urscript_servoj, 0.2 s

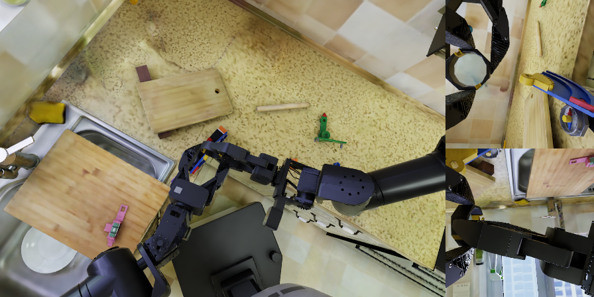R joints -95 -58 130 -138 7 33 -25, 445 -12 231, 67 72 -16, 18 6 98, 59. L joints -88 60 -116 -133 -95 9 -30, 444 -11 230, 64 -68 -34, 67 72 -17, 59. Camera 363 79 799, 13 -20 -97, -36 -92 14
servoj([-1.6620, -1.0141, 2.2705, -2.4053, 0.1149, 0.5698, -0.4379]) # right
rq_move(92) # right
servoj([-1.5282, 1.0497, -2.0163, -2.3157, -1.6667, 0.1492, -0.5172]) # left
rq_move(92) # left

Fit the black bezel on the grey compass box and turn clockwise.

servoj([-1.6612, -1.0125, 2.2695, -2.4057, 0.1138, 0.5725, -0.4379]) # right
rq_move(204) # right
rq_move(189) # left
